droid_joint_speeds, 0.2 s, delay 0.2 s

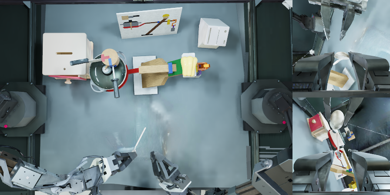R joints 46 37 5 -87 101 67, -146 -32 173, 80 59 8, 19 -37 91, 25. L joints -37 -2 30 69 40 -22, -147 40 194, 14 -82 -56, -39 47 -79, 27. Camera 0 2 848, 5 -1 -100, -1 -100 1

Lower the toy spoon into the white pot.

[-0.01, 0.00, 0.01, 0.00, -0.01, 0.01, 0.57, -0.04, -0.33, 0.05, -0.20, 0.22, -0.37, 0.67]
